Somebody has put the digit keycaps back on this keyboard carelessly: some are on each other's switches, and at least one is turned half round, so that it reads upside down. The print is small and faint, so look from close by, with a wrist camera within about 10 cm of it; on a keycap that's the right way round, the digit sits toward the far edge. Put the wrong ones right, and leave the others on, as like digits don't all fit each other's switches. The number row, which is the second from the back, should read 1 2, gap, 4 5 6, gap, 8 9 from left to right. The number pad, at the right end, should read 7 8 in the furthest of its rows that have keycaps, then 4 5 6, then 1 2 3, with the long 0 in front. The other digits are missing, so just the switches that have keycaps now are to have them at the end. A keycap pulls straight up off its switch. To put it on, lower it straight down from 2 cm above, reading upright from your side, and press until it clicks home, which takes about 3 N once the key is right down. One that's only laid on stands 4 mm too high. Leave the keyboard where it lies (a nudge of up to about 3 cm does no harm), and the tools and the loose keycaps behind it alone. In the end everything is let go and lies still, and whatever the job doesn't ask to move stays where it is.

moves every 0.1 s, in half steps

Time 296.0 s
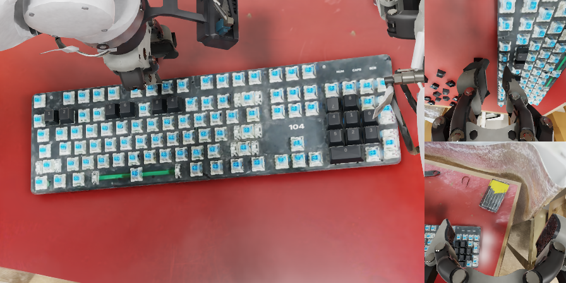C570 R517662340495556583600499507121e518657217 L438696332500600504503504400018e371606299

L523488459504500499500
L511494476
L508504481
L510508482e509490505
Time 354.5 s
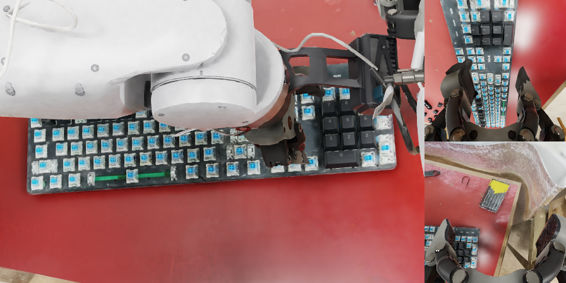C570 R517662340495556583600499507121e518657217 L480686310517598508502508400059e392607300

done
